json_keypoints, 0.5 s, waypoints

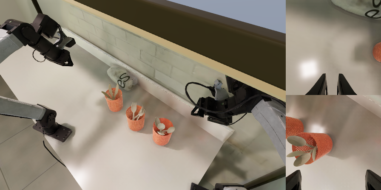R 218 -247 227, 19 44 -88, 27 -88 -39, 73. L 239 389 267, 49 -2 -87, -5 -100 0, 15. Camera -171 -170 713, 61 26 -75, 39 -92 0
{"right": {"points": [195.3, -300.4, 332.4, 205.1, -206.3, 245.2, 230.5, -288.1, 209.2]}, "left": {"points": [181.0, 391.3, 372.2, 238.5, 371.2, 267.3, 240.4, 405.9, 267.4]}}

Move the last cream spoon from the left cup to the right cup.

{"right": {"points": [176.4, -336.0, 353.0, 200.2, -249.4, 253.8, 242.9, -358.6, 239.2]}, "left": {"points": [180.8, 391.3, 372.2, 238.3, 370.8, 267.4, 240.1, 406.3, 267.5]}}
